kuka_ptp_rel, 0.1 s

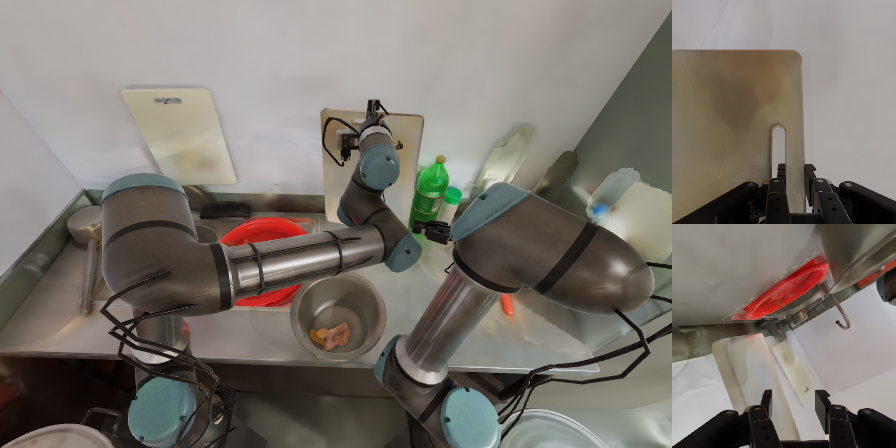R joints 46 -72 110 -46 -27 -143, 500 -269 232, 29 95 -7, -83 28 49, 46. L joints 29 -71 88 -175 -31 69, 648 -113 505, 98 -1 -20, 20 4 98, 21. Camera -111 -42 928, 66 2 -75, 3 -100 1

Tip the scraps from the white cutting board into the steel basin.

R: PTP_REL {A1 -0.36, A2 -2.56, A3 1.16, A4 -3.34, A5 -0.74, A6 5.32}
R: GRIP(44.9)
L: PTP_REL {A1 0.26, A2 0.59, A3 -0.32, A4 -0.24, A5 -0.26, A6 0.15}
L: GRIP(0.0)
